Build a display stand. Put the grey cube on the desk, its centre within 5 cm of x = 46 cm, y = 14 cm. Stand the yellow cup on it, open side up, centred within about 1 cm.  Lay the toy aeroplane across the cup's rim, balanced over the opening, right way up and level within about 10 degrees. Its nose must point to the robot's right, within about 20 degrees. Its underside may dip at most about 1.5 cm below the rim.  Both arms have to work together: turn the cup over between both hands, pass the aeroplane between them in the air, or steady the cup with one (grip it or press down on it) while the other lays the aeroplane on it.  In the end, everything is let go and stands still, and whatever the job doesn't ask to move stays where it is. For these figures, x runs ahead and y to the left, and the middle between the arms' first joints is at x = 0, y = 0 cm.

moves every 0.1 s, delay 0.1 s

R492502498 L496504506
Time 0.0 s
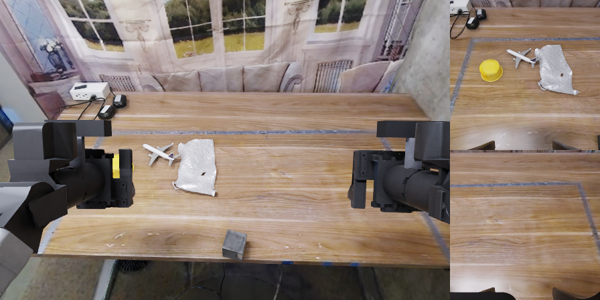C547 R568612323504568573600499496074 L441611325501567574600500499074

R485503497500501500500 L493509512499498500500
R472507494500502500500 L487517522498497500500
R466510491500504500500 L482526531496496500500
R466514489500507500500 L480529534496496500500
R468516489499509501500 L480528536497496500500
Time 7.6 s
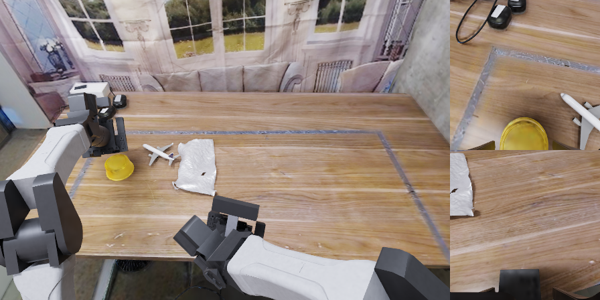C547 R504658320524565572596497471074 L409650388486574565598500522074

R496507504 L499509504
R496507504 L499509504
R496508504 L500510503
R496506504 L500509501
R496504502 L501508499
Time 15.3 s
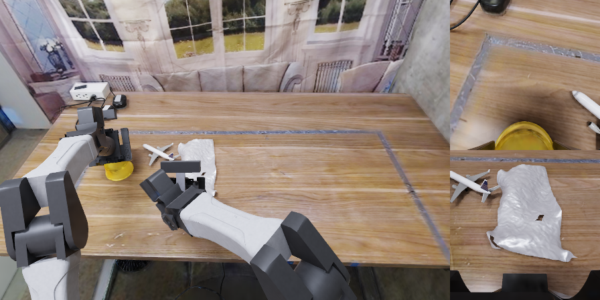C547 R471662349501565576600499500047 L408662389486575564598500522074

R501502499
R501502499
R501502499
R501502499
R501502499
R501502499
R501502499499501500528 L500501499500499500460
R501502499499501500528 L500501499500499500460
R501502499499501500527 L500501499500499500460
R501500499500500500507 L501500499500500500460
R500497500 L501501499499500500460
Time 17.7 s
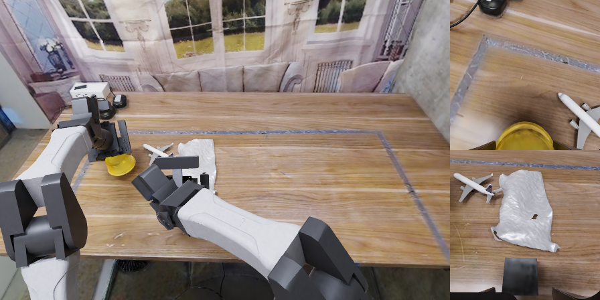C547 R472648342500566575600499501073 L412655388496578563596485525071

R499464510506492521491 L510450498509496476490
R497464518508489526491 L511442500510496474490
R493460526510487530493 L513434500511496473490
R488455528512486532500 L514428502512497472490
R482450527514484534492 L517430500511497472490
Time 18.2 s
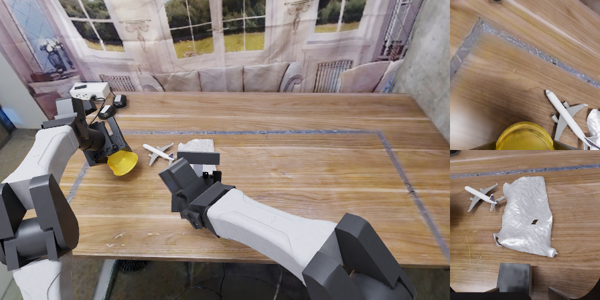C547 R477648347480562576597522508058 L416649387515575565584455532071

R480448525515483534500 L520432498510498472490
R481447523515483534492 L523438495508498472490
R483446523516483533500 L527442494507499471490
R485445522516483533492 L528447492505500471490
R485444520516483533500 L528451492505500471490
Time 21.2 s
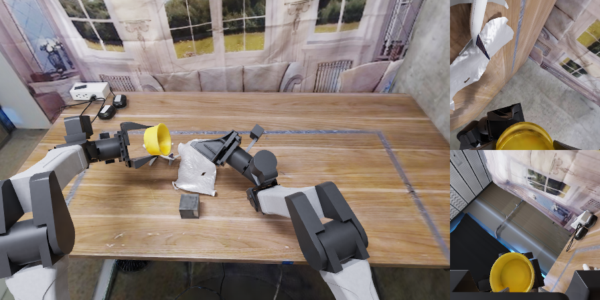C547 R475626375422466552505580560037 L452625377585524547486424564071

R501486499503498501500 L502469495509502501490
R501486499503498501500 L502469495509502501490
R501486499503498501500 L502470495509502501490
R501486499503498501500 L502469495509502501490
R501486499503498501500 L502469495509502501490
R502488500503499501500 L502470495509502501490
R501491499 L502469495509502501490
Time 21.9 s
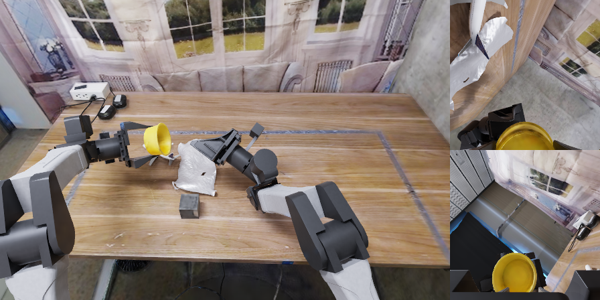C547 R475625375421465550504579561037 L452625377585524547486424564071

R501493499 L502469495509502501490
R500493499 L502469495509502501490
R500493499 L502470495509502501490
R500493499 L502470495509502501490
R500493499 L502472495508502501490
R500493499 L502475496508502501490
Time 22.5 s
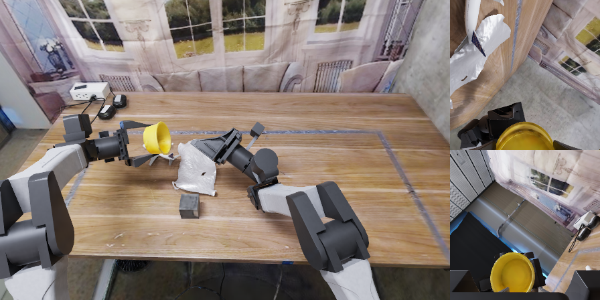C547 R475625375421465550504579561037 L452623377585523547486423562071

R500493499 L502478496507501501490
R500493499 L502478497507501501490
R500493499 L502478497507501501490
R500494499 L501479497506501501490
R500495499 L502479497506501501490
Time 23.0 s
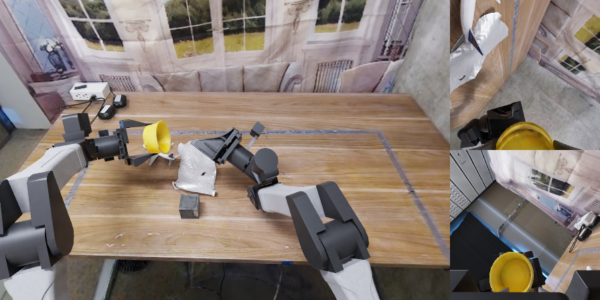C547 R475624375421464550504579562037 L452623377585523547486423562071

R500495499 L502479496506501501490
R497496501 L501484497504501500490
R493497503500500501500 L501490498503501500490
R483498508498499500500 L501495499502500500490
R475505513496499500500 L500500500500500500490
R468517517492499498500
R463533516488499497500 L500498500
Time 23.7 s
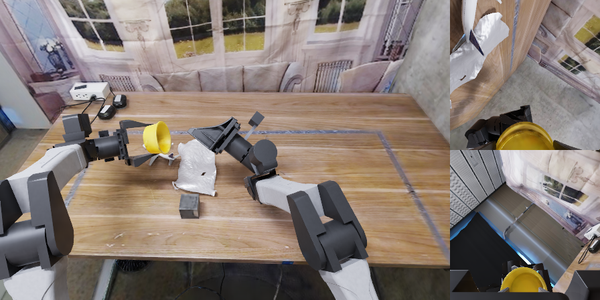C547 R470614378422457545500573569037 L452623377585523547486423562071

R469542513485500495500 L500497500
R473543512486501495500 L500497500
R478538511488502496500 L500498500
R481531512491502497500 L500498500
R482529509492502497500 L500497500
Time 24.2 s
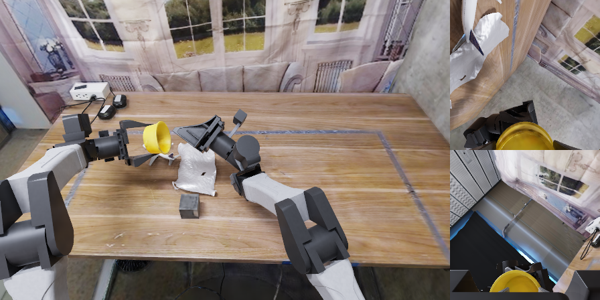C547 R463618380421461547499577564037 L452623377585523547486423562071

R482529506492502496500 L500497500
R483530504492502496500 L500498500
R483530504493502496500 L500498500
R486530504494502497500 L500497500
R487531505494502496500 L500498500
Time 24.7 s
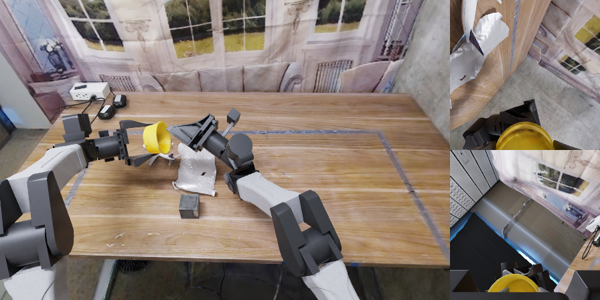C547 R459617381421461547499578563037 L452623377585523548486423562071

R485531503494502496500 L501497500
R485530502494502496500 L501497500
R486530501494501496500 L501497500
R487531500494501496500 L501497500
R488530500495500496500 L501497500
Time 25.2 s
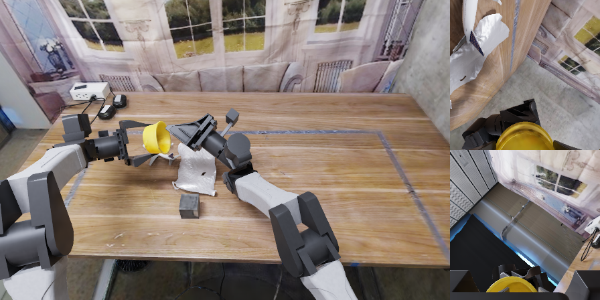C547 R458618382422461549500578562037 L452623377585523548486423562071

R488530500495500496500 L501497500
R488530500495500496500 L501497500
R489529500495500496500 L501497500
R489529499495500496500 L501497500
R489529499495500496500 L501497500
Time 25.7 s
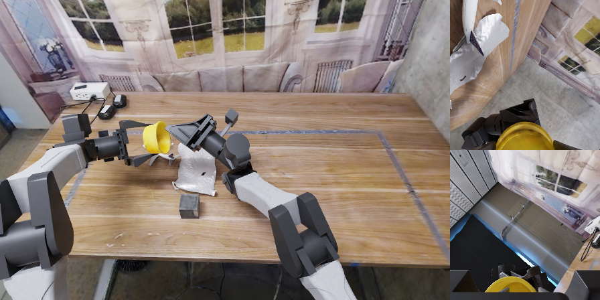C547 R458618382422461549500578562037 L452623377585523548486423562071

R490529499495500496500 L501497500
R490529499495500496500 L501497500
R490529499495500496500 L501497500
R489529499495500496500 L501497500
R490529499495500496500 L501497500
R490528499495500496500 L500498500
R491525499495500496500 L500498500
R493524500495500496500 L499498500
R495523501496500497500
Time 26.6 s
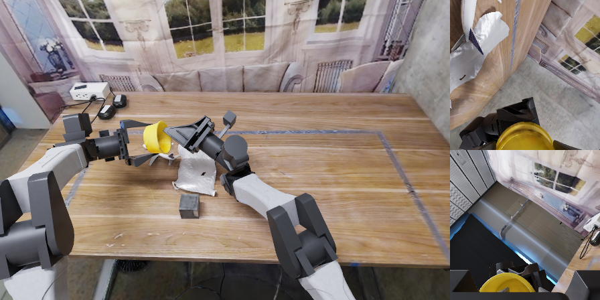C547 R456619381421463549500579561037 L452623377585523547486423562071

R496522501496501497500
R496522501496501497500
R496522501496501497500
R496522501496500497500
R496522502496501497500
R496521502496501497500
R497520502496501497500
R497520502496501497500
